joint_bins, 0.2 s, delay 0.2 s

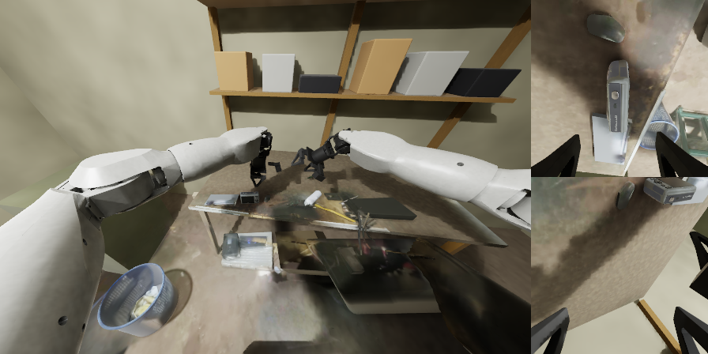R joints -88 -48 90 87 36 42 27, 722 -99 212, 33 59 -74, -21 81 55, 84. L joints 90 28 -95 -73 -7 48 93, 700 104 148, -1 15 -99, -100 -6 0, 60. Torso joints -450. Base. Camera 154 61 595, 79 0 -61, 0 -100 0

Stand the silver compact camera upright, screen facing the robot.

done
